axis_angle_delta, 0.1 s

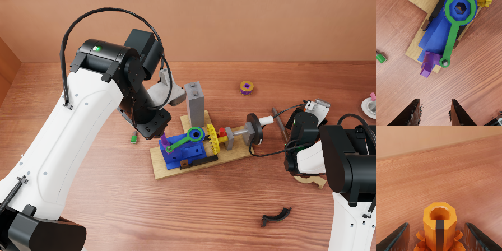R 517 -323 37, 84 -47 -27, -49 -87 -1, 47. L 329 130 246, 9 -11 -99, -67 -74 3, 26. Camera 54 8 754, 49 8 -87, 5 -100 -6

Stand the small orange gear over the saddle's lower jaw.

right position: 0.6 -0.4 0.3; rotation: -0.85 0.23 0.47 1.1; gripper: 4.7
left position: 0.0 0.0 0.0; rotation: -0.09 -0.91 -0.41 0.1; gripper: 2.7
